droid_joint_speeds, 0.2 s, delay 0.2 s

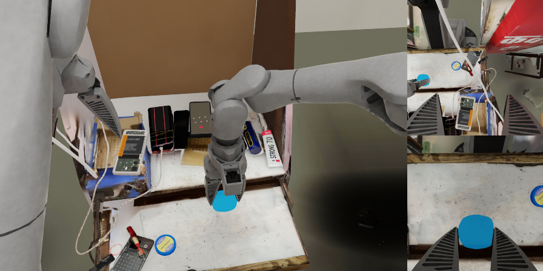R joints 13 -19 -118 -82 -6 32 60, 477 -16 86, 0 0 -100, -9 100 0, 64. L joints -72 -16 -162 -85 26 -72 48, 430 265 403, -2 -3 -100, -4 100 -3, 119. Camera -64 49 906, 69 -2 -73, -5 -100 -2

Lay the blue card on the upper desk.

[0.01, 0.02, -0.10, 0.18, 0.30, -0.39, 0.04, 0.49, 0.00, 0.00, 0.00, 0.00, 0.00, 0.00, 0.00, 0.01]
